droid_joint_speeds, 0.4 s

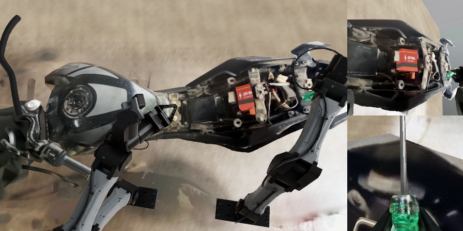R joints -22 118 122 -60 16 40, 463 -464 981, 40 -46 -79, -88 -44 -19, 23. L joints -18 54 64 -37 14 -59, 280 93 1063, 74 -50 -46, 12 -57 81, 98. Camera 30 -32 1821, 30 12 -95, 14 -99 -8

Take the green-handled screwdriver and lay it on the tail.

[0.00, -0.01, 0.01, 0.00, 0.00, 0.00, 1.00, 0.00, 0.00, 0.00, 0.00, 0.00, 0.00, 0.00]
